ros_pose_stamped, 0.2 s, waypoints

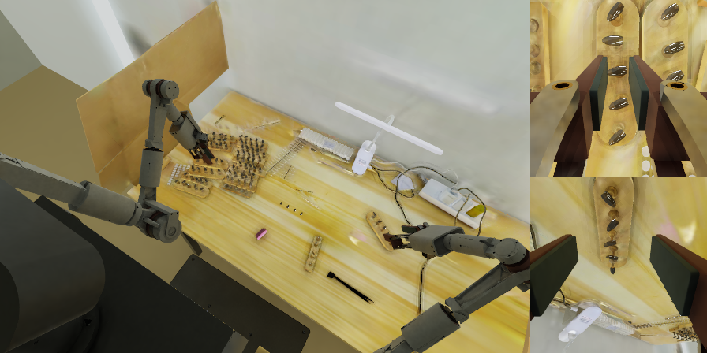R 522 -341 74, 28 37 -88, -81 59 -1, 54. L 477 299 35, 13 -31 -94, -94 -34 -1, 16. Camera 78 -165 853, 45 27 -85, 51 -86 0
right_pose: {position: {x: 0.5216, y: -0.3415, z: 0.0741}, orientation: {x: -0.440, y: 0.865, z: 0.107, w: 0.216}}
right_gripper: {position: 0.0544}
left_pose: {position: {x: 0.4774, y: 0.2989, z: 0.0351}, orientation: {x: 0.806, y: -0.567, z: 0.144, w: 0.092}}
left_gripper: {position: 0.0163}

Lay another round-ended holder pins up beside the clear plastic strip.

right_pose: {position: {x: 0.5217, y: -0.3415, z: 0.0741}, orientation: {x: -0.440, y: 0.865, z: 0.107, w: 0.216}}
right_gripper: {position: 0.0560}
left_pose: {position: {x: 0.4771, y: 0.2989, z: 0.0353}, orientation: {x: 0.806, y: -0.567, z: 0.144, w: 0.092}}
left_gripper: {position: 0.0000}
